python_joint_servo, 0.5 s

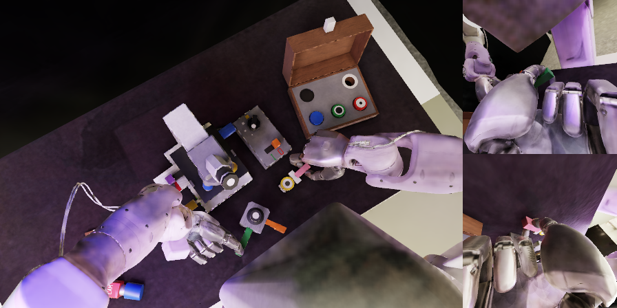R joints -2 -79 55 122 -124 4 -9, 275 -201 18, -3 21 -98, -99 -16 0, 13, tips -52 -84 193, -47 -101 192, -28 -76 100, -9 -79 93, 10 -87 83. L joints 105 -15 -59 91 7 40 -18, 195 49 85, -94 -33 -5, 1 15 -99, 20, tips -47 82 195, -47 111 195, -23 75 103, -3 77 97, 16 85 87. Camera 247 38 952, 17 -11 -98, -54 -84 0
right.servo_j([-0.042, -1.381, 0.955, 2.121, -2.165, 0.065, -0.154])
right.gripper.move(0.013)
right.move_thumb(-0.052, -0.084, 0.193)
right.move_index(-0.047, -0.101, 0.192)
right.move_middle(-0.028, -0.076, 0.100)
right.move_ring(-0.009, -0.079, 0.093)
right.move_little(0.010, -0.087, 0.083)
left.servo_j([1.825, -0.270, -1.027, 1.596, 0.124, 0.700, -0.321])
left.gripper.move(0.020)
left.move_thumb(-0.047, 0.082, 0.195)
left.move_index(-0.047, 0.111, 0.195)
left.move_middle(-0.023, 0.075, 0.103)
left.move_ring(-0.003, 0.077, 0.097)
left.move_little(0.016, 0.085, 0.087)

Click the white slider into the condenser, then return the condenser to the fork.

right.servo_j([-0.044, -1.444, 0.978, 2.174, -2.111, 0.065, -0.174])
right.gripper.move(0.000)
left.gripper.move(0.005)
left.move_thumb(-0.047, 0.081, 0.195)
